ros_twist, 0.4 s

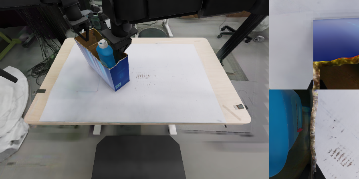R 552 80 156, 11 11 -99, 67 -74 -1, 3. L 666 251 138, 1 -6 -100, -76 -65 3, 4. Base. Camera 219 26 434, 50 0 -87, 0 -100 0

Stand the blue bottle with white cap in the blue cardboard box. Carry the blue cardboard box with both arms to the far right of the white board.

right_twist: {linear: {x: 0.003, y: 0.004, z: 0.067}, angular: {x: 0.00, y: -0.02, z: 0.00}}
right_gripper: {position: 0.000}
left_twist: {linear: {x: 0.002, y: 0.007, z: 0.073}, angular: {x: 0.00, y: -0.02, z: 0.01}}
left_gripper: {position: 0.000}
cmd_vel: {linear: {x: 0.000, y: 0.000}, angular: {z: 0.000}}
